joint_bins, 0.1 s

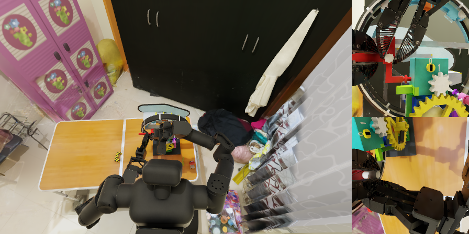R joints -65 -24 69 -105 34 -18 77, 412 99 332, 20 40 -89, -7 92 39, 14. L joints 18 38 -34 -128 -74 34 3, 435 140 324, 97 -22 0, 0 0 -100, 16. Camera -142 -42 1521, 52 -1 -85, 2 -100 2

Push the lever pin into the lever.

128 128 128 128 128 128 128 0 128 128 128 128 128 128 128 0
